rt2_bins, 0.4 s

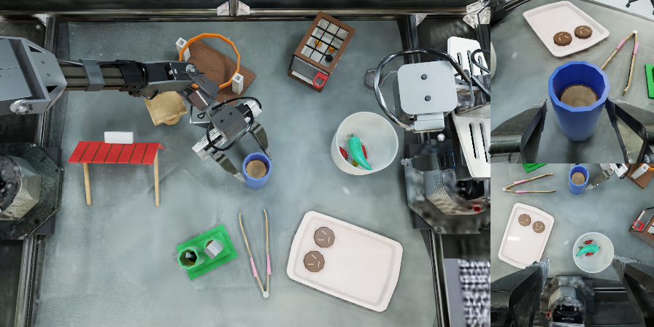R 18 -224 371, -1 35 -94, 100 4 0, 65. L 39 -42 71, -69 -58 -44, -64 77 -1, 64. Camera -122 -7 845, 21 -2 -98, -1 -100 2

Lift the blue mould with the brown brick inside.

0 128 128 128 128 128 128 2 128 128 128 129 128 130 81
